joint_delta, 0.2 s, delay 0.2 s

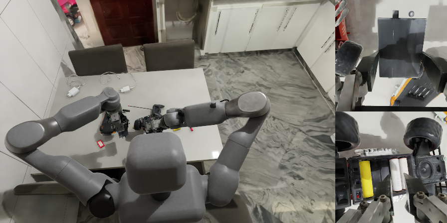R joints 66 58 -98 121 68 -30 -12, 409 47 131, 28 43 -86, 89 22 40, 18. L joints 102 48 -73 -108 -20 -31 68, 409 213 162, 0 1 -100, -24 97 1, 55. Camera -143 -23 1163, 55 -3 -84, -8 -100 -1

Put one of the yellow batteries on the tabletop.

R497505492496498504506499 L500500500500500500500459
